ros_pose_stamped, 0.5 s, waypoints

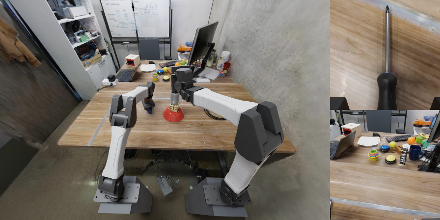R 505 -28 244, 94 18 -28, 19 -98 0, 23. L 533 170 14, 42 22 -88, 43 -90 -1, 31. Camera -58 22 632, 69 2 -73, 2 -100 -1
right_pose: {position: {x: 0.5053, y: -0.0279, z: 0.2444}, orientation: {x: -0.797, y: -0.078, z: -0.596, w: 0.056}}
right_gripper: {position: 0.0235}
left_pose: {position: {x: 0.5325, y: 0.1703, z: 0.0136}, orientation: {x: -0.946, y: -0.214, z: -0.238, w: 0.061}}
left_gripper: {position: 0.0305}

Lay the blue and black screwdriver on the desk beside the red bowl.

right_pose: {position: {x: 0.5007, y: -0.0300, z: 0.2427}, orientation: {x: -0.799, y: -0.078, z: -0.594, w: 0.055}}
right_gripper: {position: 0.0592}
left_pose: {position: {x: 0.5028, y: 0.1731, z: 0.0615}, orientation: {x: -0.959, y: -0.147, z: -0.239, w: 0.047}}
left_gripper: {position: 0.0147}
